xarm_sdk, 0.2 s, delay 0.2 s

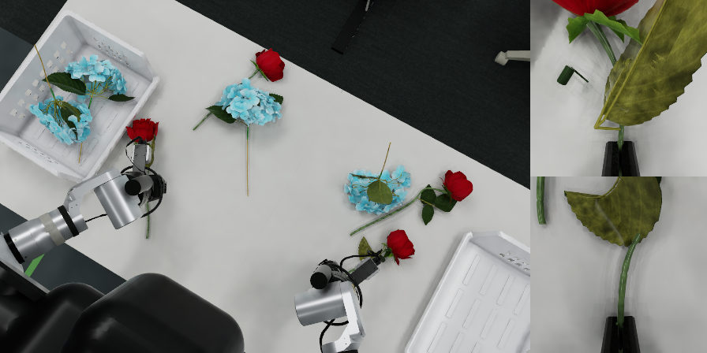R 305 -242 18, 28 -12 -95, -39 -92 0, 5. L 267 311 18, 26 14 -95, 49 -87 0, 4. Camera 231 -73 1244, 17 10 -98, 51 -86 0
right.set_servo_cartesian([305.3, -242.1, 18.1, 179.7, -17.5, -22.9])
right.set_gripper_position(44)
left.set_servo_cartesian([267.3, 310.8, 18.0, 179.9, -17.4, 29.1])
left.set_gripper_position(39)

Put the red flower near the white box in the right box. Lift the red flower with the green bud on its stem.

right.set_servo_cartesian([304.4, -241.1, 46.9, 179.7, -17.4, -22.9])
right.set_gripper_position(0)
left.set_servo_cartesian([265.4, 310.4, 46.7, 179.9, -17.4, 29.2])
left.set_gripper_position(0)
